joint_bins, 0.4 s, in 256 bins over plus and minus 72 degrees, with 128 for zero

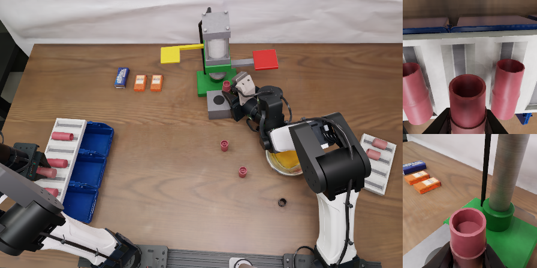R joints 21 125 59 51 -22 -6, 489 2 97, 71 66 -26, 68 -73 1, 25. L joints 53 103 84 -75 7 -31, 199 491 141, 6 -13 -99, 100 -6 7, 25. Camera -6 -4 856, 41 10 -90, 6 -100 -8

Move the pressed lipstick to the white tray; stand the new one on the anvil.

128 128 128 128 128 128 52 128 128 128 128 128 128 49
